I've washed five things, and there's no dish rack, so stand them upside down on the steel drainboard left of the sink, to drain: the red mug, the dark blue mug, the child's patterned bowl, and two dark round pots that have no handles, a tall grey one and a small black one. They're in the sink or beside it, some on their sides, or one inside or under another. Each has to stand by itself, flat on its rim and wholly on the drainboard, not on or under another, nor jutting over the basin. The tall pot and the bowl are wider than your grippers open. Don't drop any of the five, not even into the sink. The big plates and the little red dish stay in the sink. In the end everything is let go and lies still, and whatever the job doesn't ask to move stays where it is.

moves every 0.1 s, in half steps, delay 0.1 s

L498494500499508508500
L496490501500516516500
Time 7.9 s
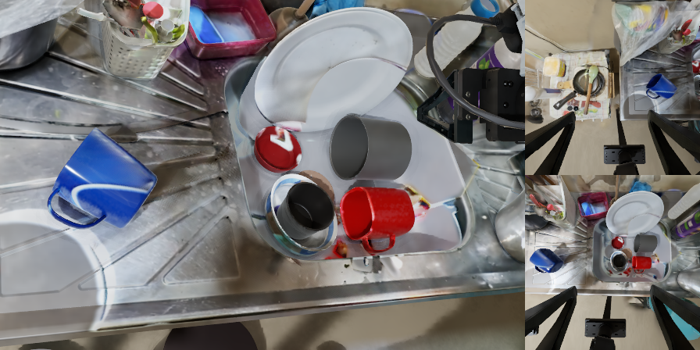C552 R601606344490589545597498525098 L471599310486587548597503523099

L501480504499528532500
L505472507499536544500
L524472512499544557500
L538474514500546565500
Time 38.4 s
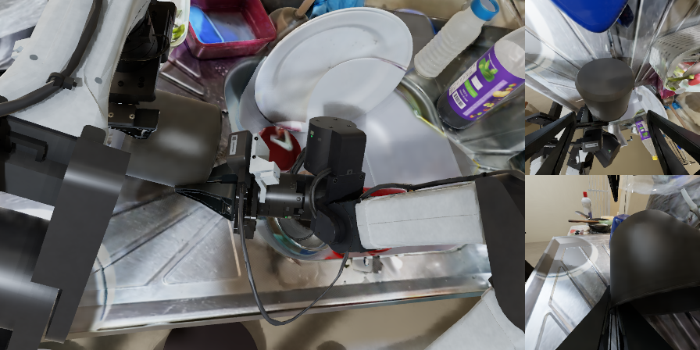C552 R539664338407534509506489599007 L527636352540591514501484599096

R499486504510500502494 L502496498
R500488502506500501494
R500490502
R500492502
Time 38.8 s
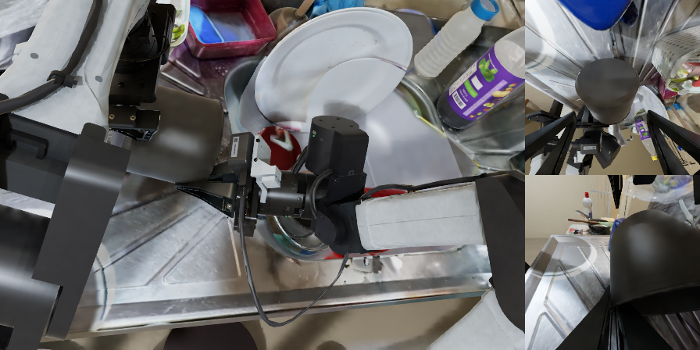C552 R539662338406533510505483599007 L527636351540590513500485599096

R500496502
hold
hold
hold
L500498500500500500490
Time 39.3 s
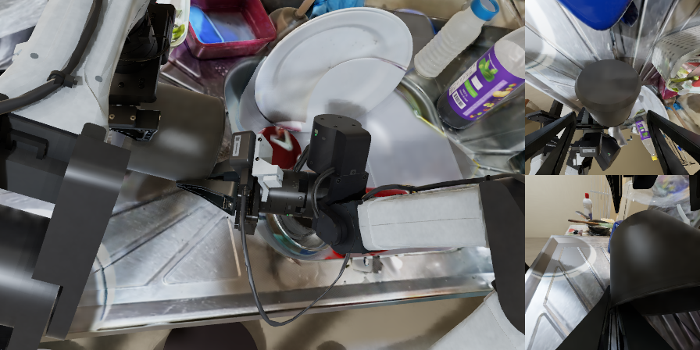C552 R539662338406533510505482598007 L527636351540590513500485599096

L500498500500500500490
L500498500500500500494
hold
hold
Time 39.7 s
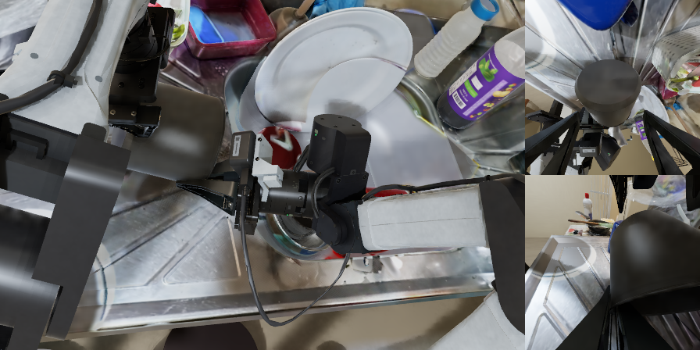C552 R539662338406533510505482598007 L527636351540590513500485599086

hold
L499498504502500500513
L501498506504500499513
L502502510507500497507
L504506515509498495500
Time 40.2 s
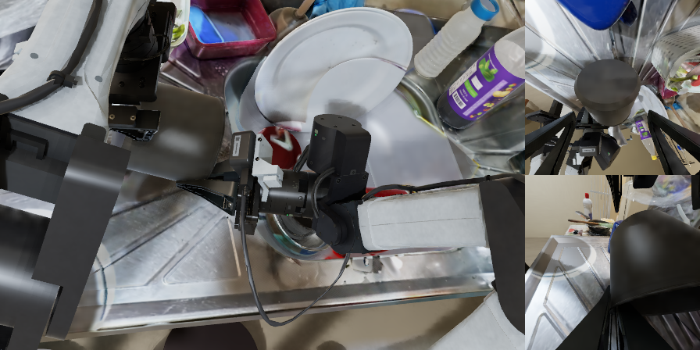C552 R539662338406533510505482598007 L527636351541590514500485599098

L504522511509496493500
L505536507507496491500
L510538502507496493500
L516524504509496493500
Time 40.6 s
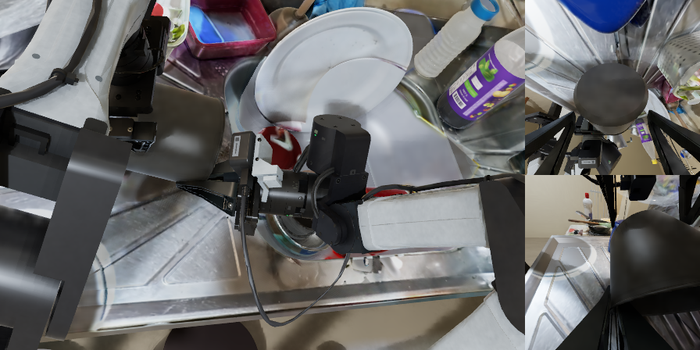C552 R539662338406533510505483598007 L528642351542590512499488599098

L519510505511498496500
R497494504 L520508501509500497500
R497492504506498503494 L516506500506500499500
R498492502506498503494 L514506498
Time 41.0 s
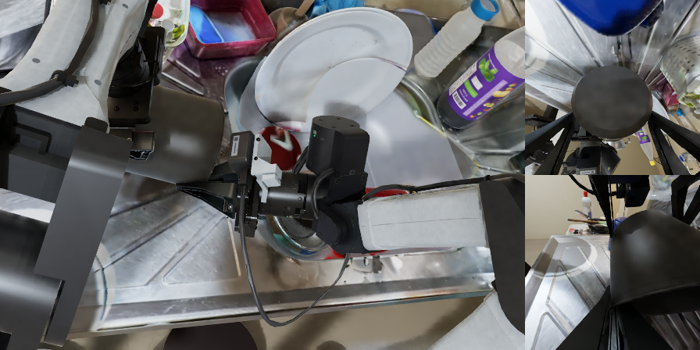C552 R539663338407534510506486599007 L528645351543589514496487599098

R498490502508498503494 L513502496
R496490501508498503494 L513502496
R496490501506496503494 L511502494
R496490501506496503494 L511502494
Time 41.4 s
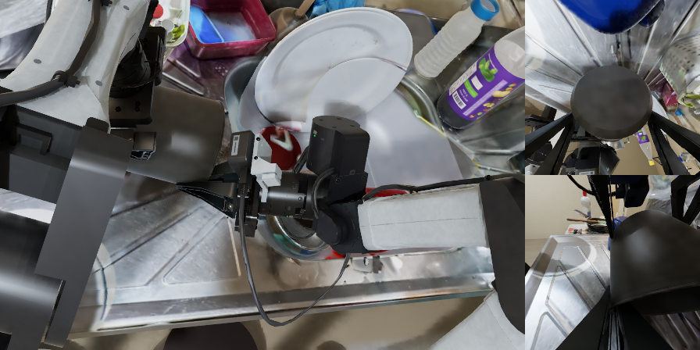C552 R539663338407535511506486599007 L529645351543589514496486599098

R496492499506498503494 L511502496
R498492500506498503494 L507500497
R498492502506498503494
R498494500 L499502496
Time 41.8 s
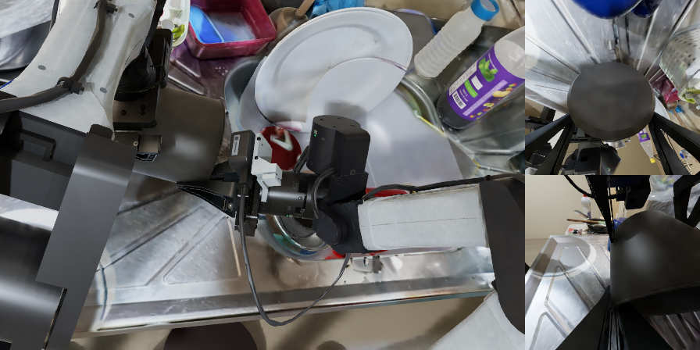C552 R539662338407534511506485599007 L530645351544588516497483599098

R498496500 L499504496
R498496500 L499506496
L499506496
L499506496
L499506496
L499506496
L499506496
L499504496
L499504496
L499504496
L499504496
L499504496
L499504496
L501504496
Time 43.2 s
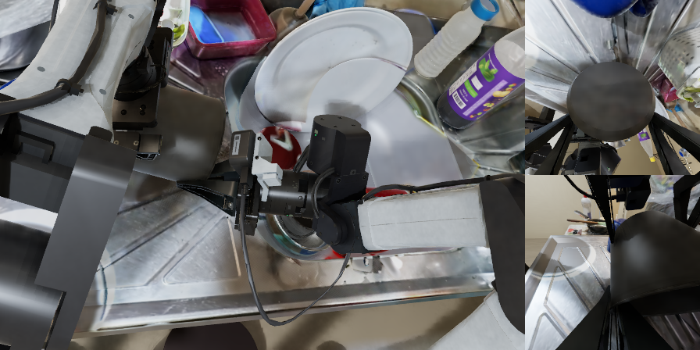C552 R539662339406533511506484599007 L530645351544588517497483598098

L501504496
L501504496
L501504496
L501504496
